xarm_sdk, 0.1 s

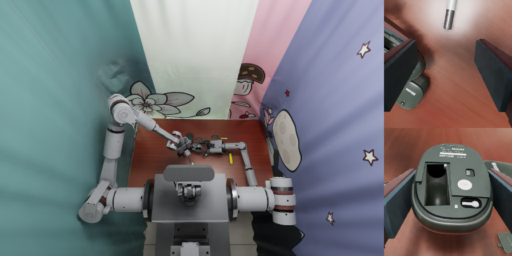R 403 -35 53, 11 92 -37, 99 -9 8, 57. L 331 29 133, 2 -14 -99, -55 82 -13, 49. Camera -102 -19 1346, 46 1 -89, 0 -100 -1
right.set_servo_cartesian([402.9, -34.5, 53.0, 168.4, -67.7, 95.7])
right.set_gripper_position(622)
left.set_servo_cartesian([330.5, 28.5, 132.7, -172.7, -3.4, -146.4])
left.set_gripper_position(536)

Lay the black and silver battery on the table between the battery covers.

right.set_servo_cartesian([405.3, -37.7, 43.4, 174.1, -66.3, 92.9])
right.set_gripper_position(181)
left.set_servo_cartesian([326.4, 21.3, 131.2, -172.4, -4.1, -147.3])
left.set_gripper_position(540)
